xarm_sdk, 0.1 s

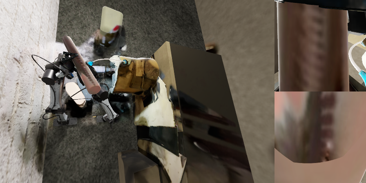R 277 15 747, 43 45 78, 48 -85 23, 56. L 341 31 704, 16 -83 54, -24 -56 -79, 55. Camera 13 -28 1336, 21 -40 -89, -8 -92 39
right.set_servo_cartesian([277.1, 14.9, 747.1, 16.3, -35.6, -160.1])
right.set_gripper_position(481)
left.set_servo_cartesian([341.4, 31.4, 703.6, -55.9, -16.9, 179.6])
left.set_gripper_position(478)

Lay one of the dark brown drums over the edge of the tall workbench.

right.set_servo_cartesian([278.0, 12.0, 747.3, 15.7, -35.5, -160.2])
right.set_gripper_position(129)
left.set_gripper_position(127)
